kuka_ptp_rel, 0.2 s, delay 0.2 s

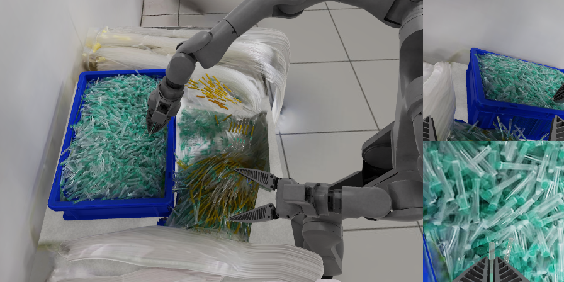R joints 23 -5 -117 -58 45 -38 34, 698 30 125, 37 14 -92, 92 2 38, 4. L joints 141 -17 -9 -168 -16 31 -11, 360 257 244, 94 0 -35, 11 -94 31, 119. Camera 328 649 1068, 14 -55 -83, -97 -25 0

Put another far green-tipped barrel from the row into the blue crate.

R: PTP_REL {A1 -0.04, A2 0.13, A3 -0.03, A4 0.28, A5 -0.07, A6 0.13, A7 0.24}
R: GRIP(22.3)
